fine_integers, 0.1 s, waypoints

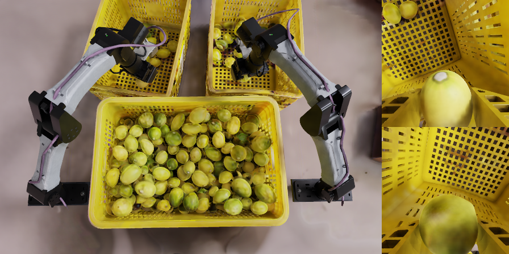R 419 -202 253, 2 9 -100, 25 -96 -8, 56. L 420 166 269, 8 -20 -98, -49 -86 13, 51. Camera 43 10 1070, 22 -1 -98, -1 -100 1
41927,-20169,25275,-30292,-3827,-407,5592,41989,16631,26898,28701,-7399,1877,5081

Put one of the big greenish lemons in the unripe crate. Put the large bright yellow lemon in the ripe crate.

42511,-19223,23719,-29943,-3933,-307,4964,42743,16359,23998,28767,-7102,1408,4437
